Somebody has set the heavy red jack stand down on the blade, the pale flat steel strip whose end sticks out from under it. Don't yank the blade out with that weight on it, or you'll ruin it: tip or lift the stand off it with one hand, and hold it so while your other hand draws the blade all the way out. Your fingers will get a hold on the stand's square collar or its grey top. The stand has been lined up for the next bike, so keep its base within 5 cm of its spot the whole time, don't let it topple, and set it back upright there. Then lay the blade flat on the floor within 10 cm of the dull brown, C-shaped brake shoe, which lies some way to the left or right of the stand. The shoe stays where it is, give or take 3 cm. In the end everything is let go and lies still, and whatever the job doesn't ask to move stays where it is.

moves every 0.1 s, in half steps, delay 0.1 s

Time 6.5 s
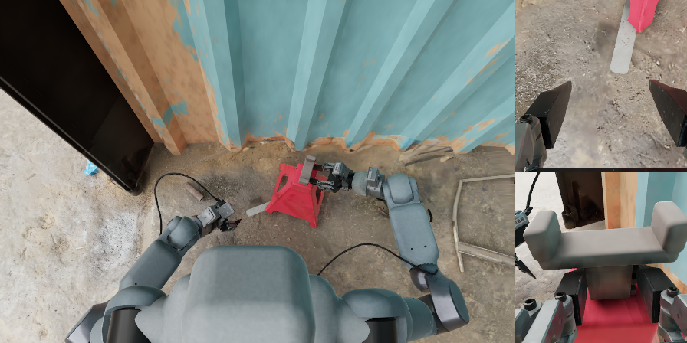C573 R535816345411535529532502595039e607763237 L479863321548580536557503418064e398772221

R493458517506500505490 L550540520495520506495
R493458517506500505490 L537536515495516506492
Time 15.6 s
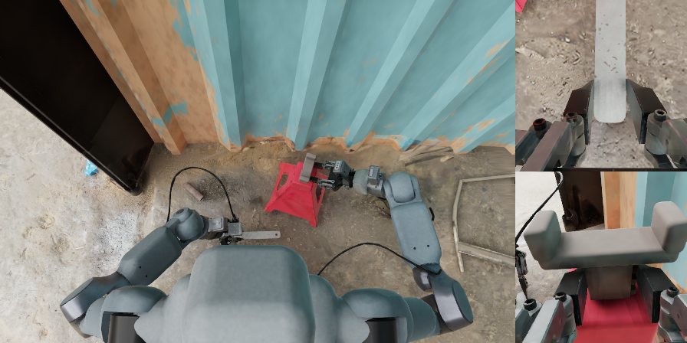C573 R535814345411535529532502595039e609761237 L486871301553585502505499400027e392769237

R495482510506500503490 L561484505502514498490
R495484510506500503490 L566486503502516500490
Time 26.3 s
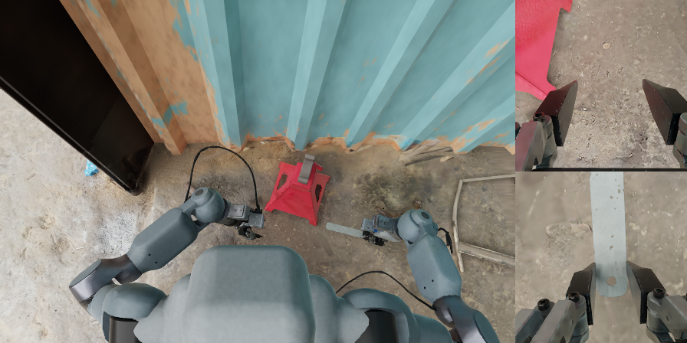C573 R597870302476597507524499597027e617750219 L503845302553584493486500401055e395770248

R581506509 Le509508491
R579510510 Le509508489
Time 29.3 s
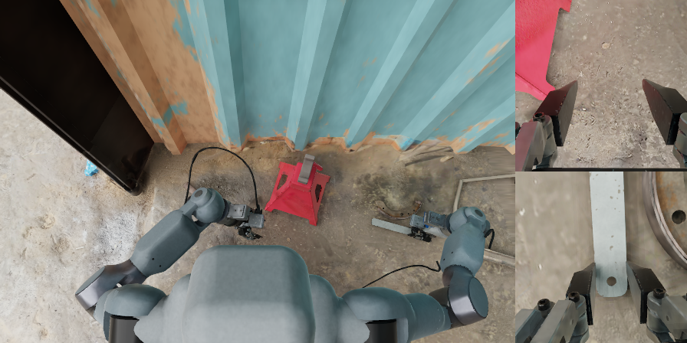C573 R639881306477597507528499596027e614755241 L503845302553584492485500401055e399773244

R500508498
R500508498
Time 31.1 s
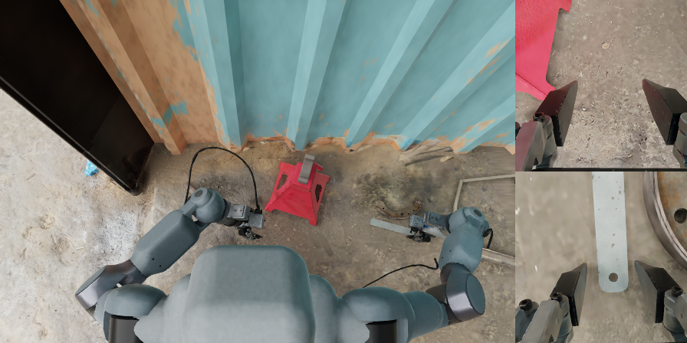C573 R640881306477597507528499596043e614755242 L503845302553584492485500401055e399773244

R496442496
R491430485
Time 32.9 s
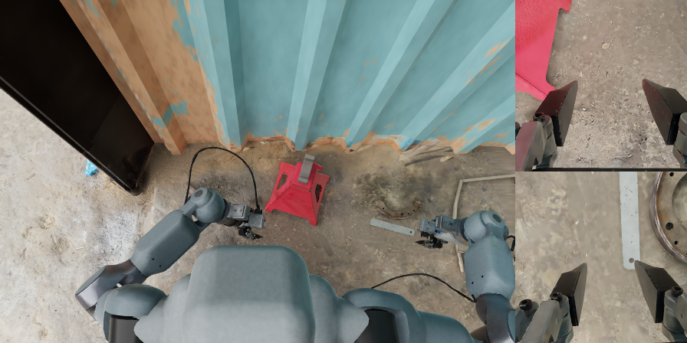C573 R637855298477597507527499596043e626735221 L503845302553584492485500401055e399773244

hold
hold
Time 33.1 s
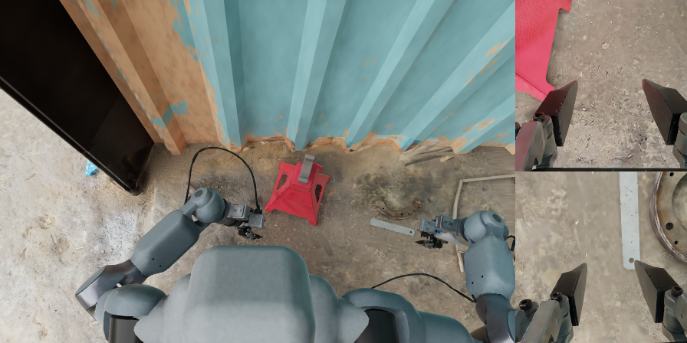C573 R637855298477597507527499596043e626735221 L503845302553584492485500401055e399773244

done
